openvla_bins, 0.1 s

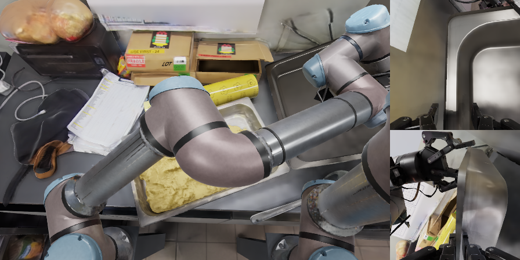R 499 68 550, -44 -63 64, 48 43 76, 11. L 587 -63 603, 65 61 45, -74 37 57, 49. Camera 769, -3 -44 -90

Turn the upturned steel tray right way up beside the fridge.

128 128 128 128 128 128 0 126 126 126 128 128 128 163
